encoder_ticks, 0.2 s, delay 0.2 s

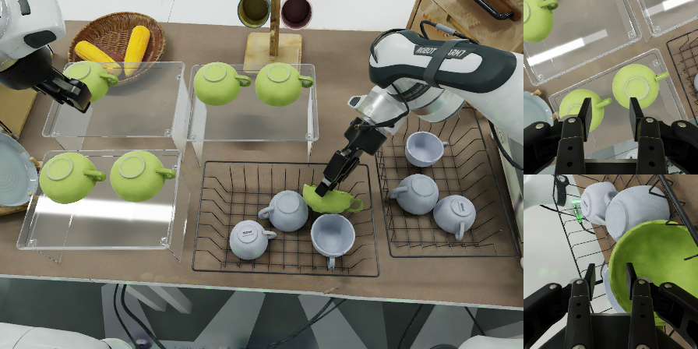R joints -23 16 39 -120 38 97 -47, 365 -82 107, -63 54 -56, 43 -36 -83, 36. L joints -6 -43 0 -129 -2 101 17, 374 343 367, 26 -2 -97, -36 -93 -7, 39. Camera -8 4 855, 47 6 -88, 6 -100 -3
1791,2227,2493,677,2478,3149,1510,36,1977,1561,2048,581,2023,3198,2246,39

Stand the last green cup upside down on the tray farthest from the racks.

1794,2227,2497,672,2479,3156,1499,0,1851,1427,1937,474,1995,3358,2308,38
